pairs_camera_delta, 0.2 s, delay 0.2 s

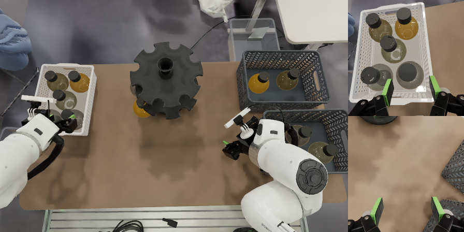R 213 67 773, -19 -16 97, 78 -63 5, 85. L -384 7 758, 0 -35 94, 100 0 0, 64. Camera 862, 0 -32 -95

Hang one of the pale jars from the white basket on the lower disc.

R: grip=-1 | L: position x=-12 y=+3 z=+2 rotation rx=+2.2 ry=+0.1 rz=+1.7 grip=-1
